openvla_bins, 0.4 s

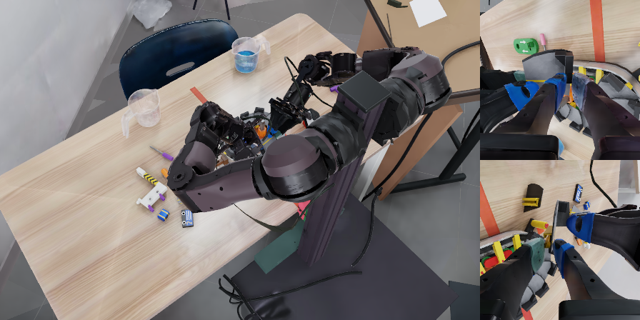R 83 -63 1166, -52 83 22, -60 -16 -78, 8. L 50 -32 1155, 61 31 73, -73 59 35, 6. Camera 1105, 0 -53 -85

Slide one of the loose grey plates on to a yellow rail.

128 128 128 128 128 128 51 128 127 128 129 129 127 0
